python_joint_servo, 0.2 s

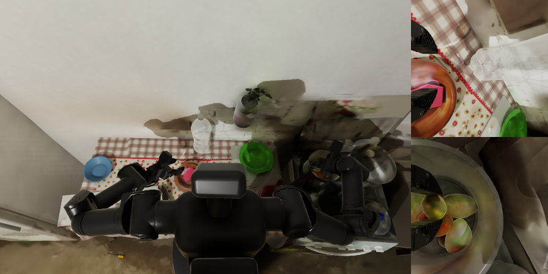R joints 13 -53 -23 -88 -92 66 -39, 334 -580 131, 27 -16 -95, -50 -86 0, 37. L joints -7 67 -45 -115 46 20 -1, 382 187 119, 51 -51 -69, -71 -70 0, 55. Camera -155 39 1399, 49 -1 -87, -2 -100 -1
right.servo_j([0.227, -0.931, -0.399, -1.529, -1.613, 1.147, -0.678])
right.gripper.move(0.037)
left.servo_j([-0.125, 1.167, -0.793, -2.002, 0.807, 0.357, -0.011])
left.gripper.move(0.055)

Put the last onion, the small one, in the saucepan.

right.servo_j([0.213, -0.932, -0.388, -1.516, -1.621, 1.149, -0.690])
right.gripper.move(0.049)
